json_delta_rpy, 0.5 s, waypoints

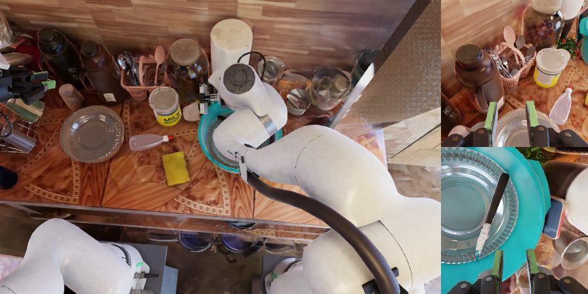R 497 -64 240, 34 -5 -94, 93 13 33, 30. L 464 483 360, 61 -56 -56, -67 -74 0, 35. Camera -15 -36 1150, 37 2 -93, 8 -100 1

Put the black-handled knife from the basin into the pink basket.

{"right": {"position": {"x": -8.6, "y": -42.8, "z": -56.0}, "rotation": {"roll": 17.9, "pitch": 20.9, "yaw": -18.1}}, "left": {"position": {"x": 0.1, "y": 0.0, "z": -0.1}, "rotation": {"roll": 0.0, "pitch": -0.1, "yaw": 0.0}, "grip": 0.38}}
